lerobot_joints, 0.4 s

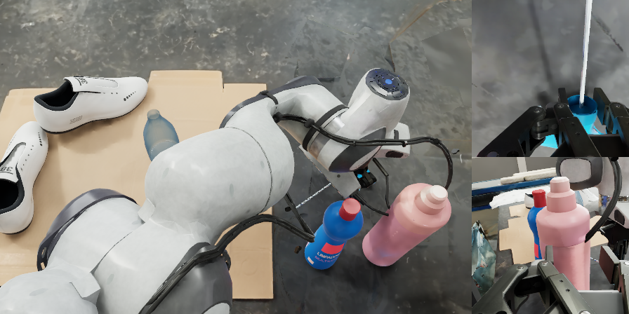R joints -22 12 -36 -141 55 76 26, 330 -412 233, 33 93 -16, 93 -35 -12, 52. L joints -38 62 -16 -64 18 125 2, 520 -271 24, 2 -3 -100, 86 51 0, 32. Camera 125 0 855, 49 -4 -87, -8 -100 0
{"right_j1.pos": -22.0, "right_j2.pos": 11.9, "right_j3.pos": -35.7, "right_j4.pos": -140.6, "right_j5.pos": 55.4, "right_j6.pos": 76.4, "right_j7.pos": 26.1, "right_grip.pos": 59, "left_j1.pos": -37.7, "left_j2.pos": 61.9, "left_j3.pos": -16.5, "left_j4.pos": -63.6, "left_j5.pos": 18.1, "left_j6.pos": 125.2, "left_j7.pos": 2.5, "left_grip.pos": 36}

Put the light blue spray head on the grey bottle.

{"right_j1.pos": -13.9, "right_j2.pos": 4.6, "right_j3.pos": -32.0, "right_j4.pos": -125.3, "right_j5.pos": 49.4, "right_j6.pos": 75.0, "right_j7.pos": 69.9, "right_grip.pos": 59, "left_j1.pos": -31.9, "left_j2.pos": 38.8, "left_j3.pos": -19.5, "left_j4.pos": -90.1, "left_j5.pos": 17.8, "left_j6.pos": 138.1, "left_j7.pos": 3.7, "left_grip.pos": 0}
